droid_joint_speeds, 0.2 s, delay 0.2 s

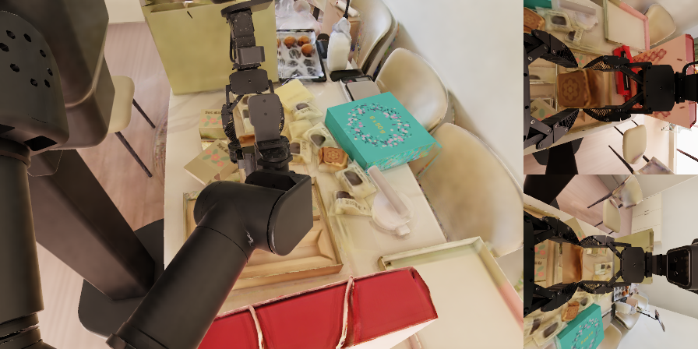R joints -22 -64 44 -130 -35 23 42, 303 -37 309, -2 84 -54, 100 2 0, 70. L joints -85 50 -98 -132 68 46 -7, 306 -12 288, 2 -60 -80, -100 -3 -1, 84. Camera 243 -513 838, 9 59 -80, 99 -15 0

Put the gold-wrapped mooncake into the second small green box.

[0.00, 0.00, 0.00, 0.00, 0.00, 0.00, 0.00, 0.40, -0.14, 0.22, 0.04, -0.17, 0.06, 0.05, -0.13, 0.20]
